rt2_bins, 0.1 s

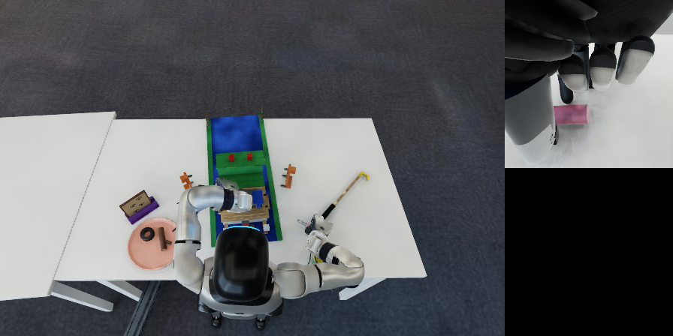R 261 -246 12, 12 23 -96, -87 49 1, 34, tips -13 -74 125, -14 -121 125, -1 -83 78, 13 -85 73, 29 -88 66. L 316 70 115, -2 6 -100, 99 17 -1, 15, tips 22 77 131, 19 104 130, 19 80 82, 32 83 74, 44 86 63. Camera -161 -29 1119, 51 1 -86, 5 -100 2

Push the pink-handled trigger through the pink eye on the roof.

0 128 128 128 128 128 128 162 128 128 128 128 128 128 128 128 128 128 128 128 128 128 128 128 128 128 128 128 128 255 128 128 128 128 128 128 128 128 128 128 128 128 128 128 128
